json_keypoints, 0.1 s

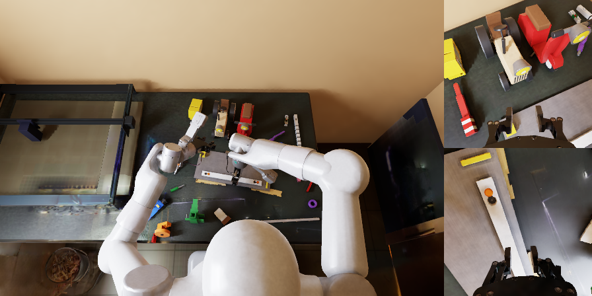R 422 -8 62, -13 3 -99, -91 38 13, 27. L 554 114 135, 58 -43 -70, -51 -85 10, 34. Camera 36 52 1191, 42 0 -91, 0 -100 0
{"right": {"points": [437.2, -12.0, 181.0, 443.3, -17.1, 58.9, 400.1, 1.1, 65.2]}, "left": {"points": [484.5, 165.0, 218.3, 540.0, 90.8, 137.5, 567.6, 136.5, 132.3]}}

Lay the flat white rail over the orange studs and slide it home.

{"right": {"points": [437.8, -27.4, 180.4, 438.9, -34.0, 58.4, 399.0, -11.9, 65.6]}, "left": {"points": [458.0, 170.7, 198.2, 520.0, 104.0, 115.5, 543.5, 153.1, 111.5]}}
